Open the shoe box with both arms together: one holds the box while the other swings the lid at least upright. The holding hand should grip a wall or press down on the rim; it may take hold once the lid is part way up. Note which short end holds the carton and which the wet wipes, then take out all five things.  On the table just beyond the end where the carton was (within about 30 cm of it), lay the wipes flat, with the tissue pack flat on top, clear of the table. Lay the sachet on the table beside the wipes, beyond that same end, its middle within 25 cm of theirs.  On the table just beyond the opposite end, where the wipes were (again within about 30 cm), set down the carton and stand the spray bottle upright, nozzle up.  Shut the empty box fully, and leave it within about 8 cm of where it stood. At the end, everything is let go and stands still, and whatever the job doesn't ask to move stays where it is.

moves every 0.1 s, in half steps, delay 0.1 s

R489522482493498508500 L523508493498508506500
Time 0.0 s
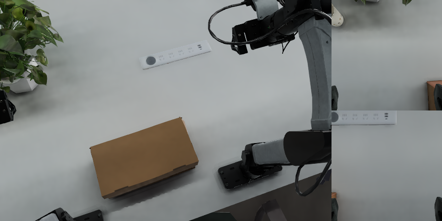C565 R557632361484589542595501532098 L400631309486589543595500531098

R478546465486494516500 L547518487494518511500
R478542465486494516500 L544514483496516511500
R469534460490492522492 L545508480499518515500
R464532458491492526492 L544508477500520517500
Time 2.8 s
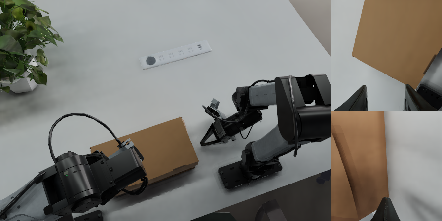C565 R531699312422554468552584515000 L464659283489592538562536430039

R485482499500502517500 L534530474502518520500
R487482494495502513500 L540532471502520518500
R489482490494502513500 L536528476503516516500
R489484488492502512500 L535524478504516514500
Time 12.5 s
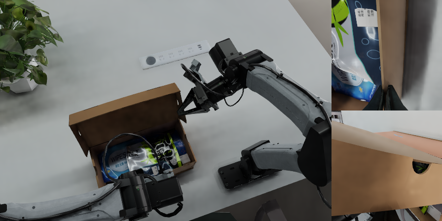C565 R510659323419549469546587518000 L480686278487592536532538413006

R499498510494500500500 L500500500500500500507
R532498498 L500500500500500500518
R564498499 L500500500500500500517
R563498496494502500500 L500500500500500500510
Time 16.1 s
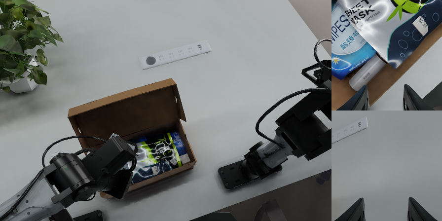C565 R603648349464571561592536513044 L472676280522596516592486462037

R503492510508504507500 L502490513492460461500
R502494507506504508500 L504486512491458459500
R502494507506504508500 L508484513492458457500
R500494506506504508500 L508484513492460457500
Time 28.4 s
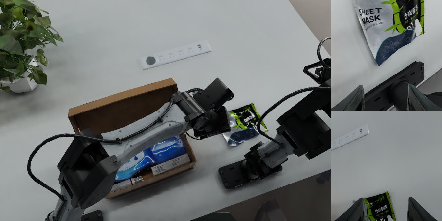C565 R604647350463568563592538513044 L543679318552585508585448505046

L427478447502562518500
L427480449503562516500
L428484452503562516500
L428486452501562515500
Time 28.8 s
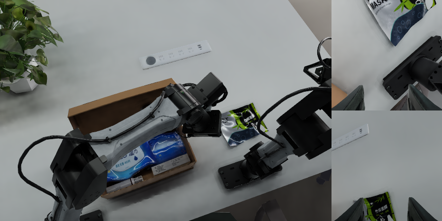C565 R604647350463568563592538513044 L535677313545589498587455480046

L428488452501562515496
L428488452501562515500
L426490451501562515500
L426492451499560515500
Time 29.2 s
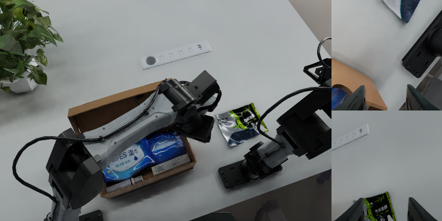C565 R604647350463568563592538513044 L527676310537592491581463455042

L425494453499560515500
L425498455500560517500
L421506454500560519500
L418510457501558522500
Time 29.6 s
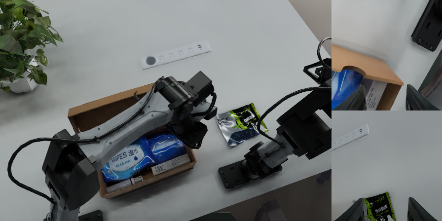C565 R604647350463568563592538513044 L520675306529594485567468433042

L428512463498544518500
L428516463498538518500
L430518463495536520500
L432518464495534520500
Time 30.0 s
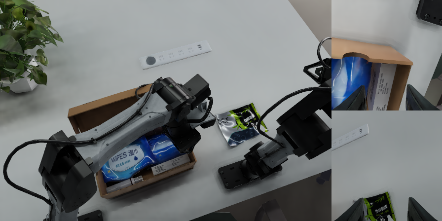C565 R604647350463568563592538513044 L515676303522596483553474419042

L439514468494528517500
L442512467494524517500
L443512468494522517500
L443512468494520517500
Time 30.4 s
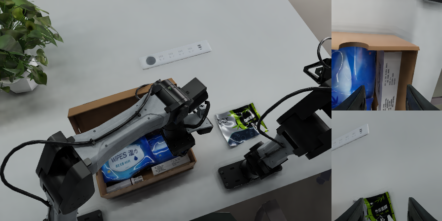C565 R604647350463568563592538513044 L511677302517597483543478413042

L443512468492520516500
L444512466492520516500
L452510468491514514500
L455506470491510514500
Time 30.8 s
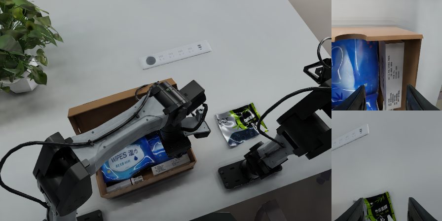C565 R604647350463568563592538513044 L508678301513598484537480409042

L461506472491506514500
L461506472489506513500
L461506472489504513500
L461504472489504513500
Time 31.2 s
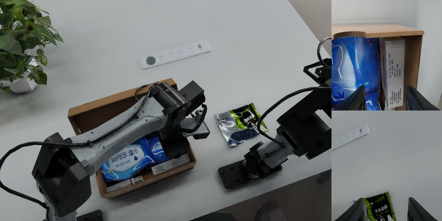C565 R604647350463568563592538513044 L508679301512598484535480408042

L466504476490502511500
L478502484493502508500
L486500491
L492500497
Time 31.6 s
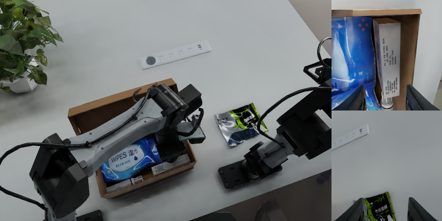C565 R604647350463568563592538513044 L504679298508598480534478409042

hold
hold
hold
hold
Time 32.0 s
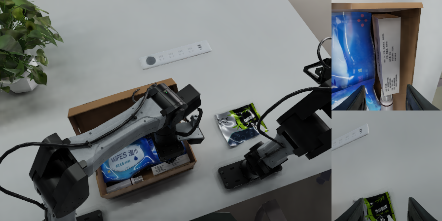C565 R604647350463568563592538513044 L503679298507598479534478409042

hold
L505520498
L508540496
L513550494
L524548498506498494500
L530536498507498492500
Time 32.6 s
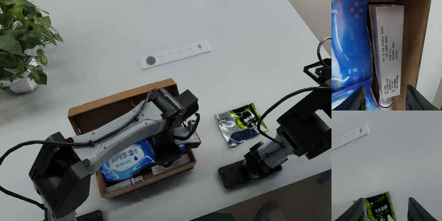C565 R604647350463568563592538513044 L501684295504597476535477409042

L534526495507498492500
L533522497507496492500
L527524501507496492500
L523526506506494494500
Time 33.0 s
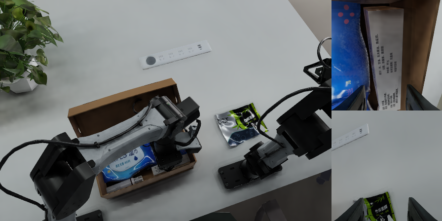C565 R604647350463568563592538513044 L502689294504597477534477409042

L522522510506496494500
L524522510505496493500
L522518510504496495500
L518522508504496495500
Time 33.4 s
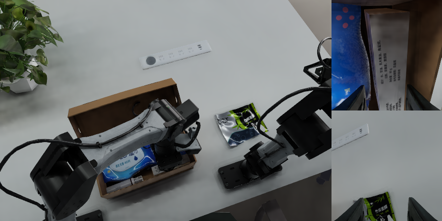C565 R604647350463568563592538513044 L502691294505597478534478409042

L518524508503496497500
L516530508
L518526508
L516524508
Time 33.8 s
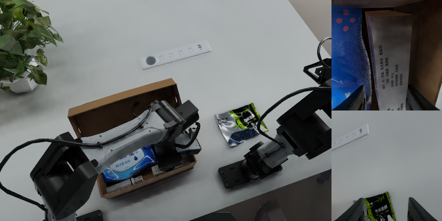C565 R604647350463568563592538513044 L502692294506598479534478409042

L516522508
L514522507
L515520505
L515520505
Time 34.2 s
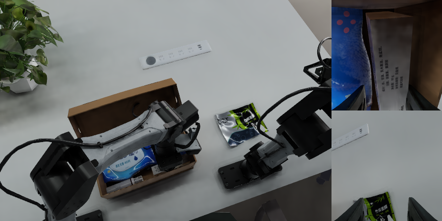C565 R604647350463568563592538513044 L503693294506598479534478408042

L513520506
L509518503
L506512500
L506508502
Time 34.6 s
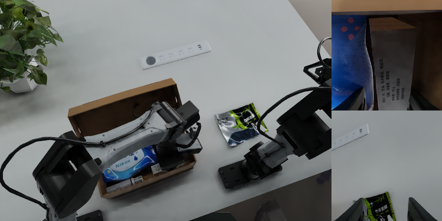C565 R604647350463568563592538513044 L504694295507598480535478409042

L504504501
L504504501
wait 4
R472490501501500498500 L503498499501500498494
R444480502 L502498494501500498494
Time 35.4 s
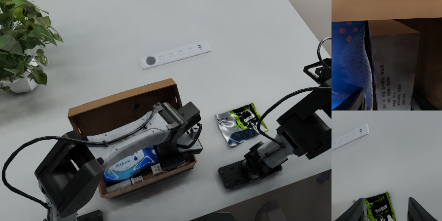C565 R604647350463568563591538512044 L504695295507598479536478409041

R442478501501498496500 L502498494500500500488
R430474499 L500496494500500500488
R429478499499498497500 L500496494500500500488
R418480499 L498494493498500499488
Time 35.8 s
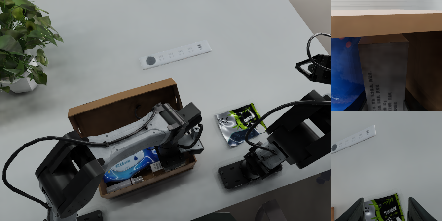C565 R595643350463568564592537514044 L505696295507598480536479409027

R443486499 L499494491498500499488
R446488498496502501500 L499494491498502499488
R442490497493502502500 L499494489498502499494
R425486497493500502500 L499494489498502499494
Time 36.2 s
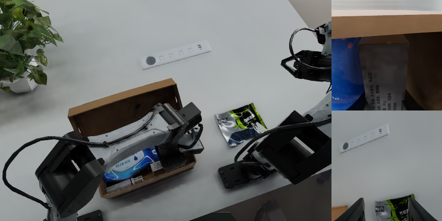C565 R583639349460568561591539516044 L505696295507598481536479409025

R448488497 L499494489498502499494
R451488496498504499500 L499484491498502499504
R448492497496504499500 L498474493
R429490497496500499500 L498464495
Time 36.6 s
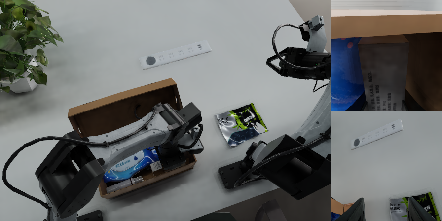C565 R572636348457569558589542517044 L505696295507598481536480409026

R422488492498502499500 L492446497
R427492492499504502500 L490428499
R439496498499508502500 L489420501
R443502499501508503500 L478402497
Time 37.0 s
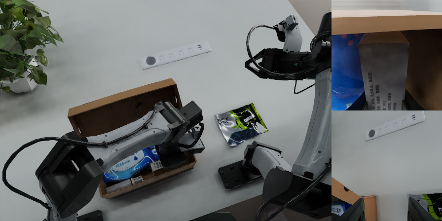C565 R556634344451571551587544522044 L505693295507598480536479409026

R442504501504508501500 L469388491
R454504505506510500500 L466388488
R456504506510510501500 L461380491
R453506507511510504500 L455378489
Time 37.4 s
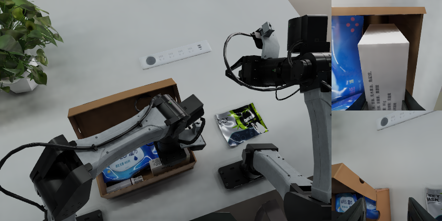C565 R544636339448572545585547524044 L504683295507598480536479409026

R458506511513510505500 L457390489
R452508509515510505500 L454390486505494491500
R448510510517510506500 L450392485514488484500
R454508510517510506500 L454402486514486484500
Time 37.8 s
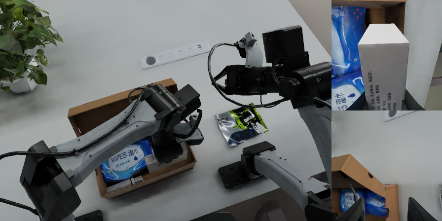C565 R535641334445573541584548526044 L501672295509598482536480409026

R454508512518512510500 L451408487515480482500
R451512513519514513500 L453420490514474484500
R449512508519510513500 L453430490512472485500
R446514504518510515500 L456426493514470484500
